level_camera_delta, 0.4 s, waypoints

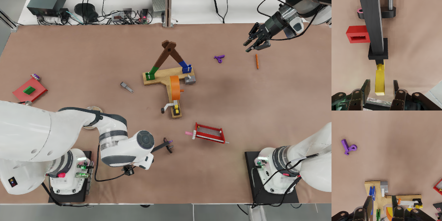R 398 655 582, -49 87 -9, 18 0 -98, 32. L -227 861 33, -44 88 -19, 40 0 -91, 40. Camera 934, -1 94 35, 100 1 0

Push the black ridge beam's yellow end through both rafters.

R500500500500500500501 L494502501501499500501
